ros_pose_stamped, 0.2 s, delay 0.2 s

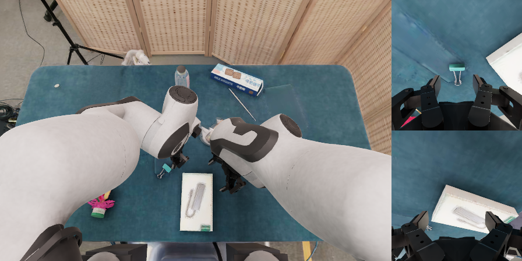R 300 -116 84, -19 46 -87, -93 -37 1, 85. L 361 49 73, -23 21 -95, -67 -74 0, 50. Camera 151 -47 873, 37 0 -93, -1 -100 0
right_pose: {position: {x: 0.3001, y: -0.1159, z: 0.0836}, orientation: {x: -0.800, y: 0.542, z: 0.217, w: 0.143}}
right_gripper: {position: 0.0848}
left_pose: {position: {x: 0.3610, y: 0.0486, z: 0.0732}, orientation: {x: -0.922, y: 0.355, z: 0.148, w: 0.055}}
left_gripper: {position: 0.0499}

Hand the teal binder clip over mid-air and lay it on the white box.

right_pose: {position: {x: 0.3004, y: -0.1162, z: 0.0835}, orientation: {x: -0.800, y: 0.541, z: 0.216, w: 0.143}}
right_gripper: {position: 0.0845}
left_pose: {position: {x: 0.3545, y: 0.0538, z: 0.0413}, orientation: {x: -0.925, y: 0.346, z: 0.148, w: 0.054}}
left_gripper: {position: 0.0500}
